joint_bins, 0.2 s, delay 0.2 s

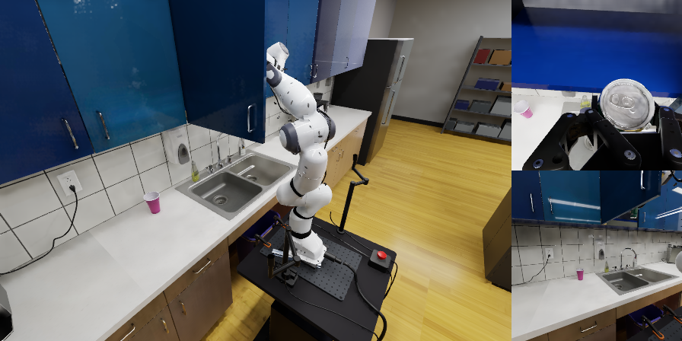R joints -54 -21 19 -96 43 120 133, 555 -190 713, 83 4 -56, 7 -100 2, 58. Camera -358 853 977, 52 -69 -51, -80 -60 0

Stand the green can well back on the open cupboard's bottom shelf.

129 128 128 127 128 129 127 55
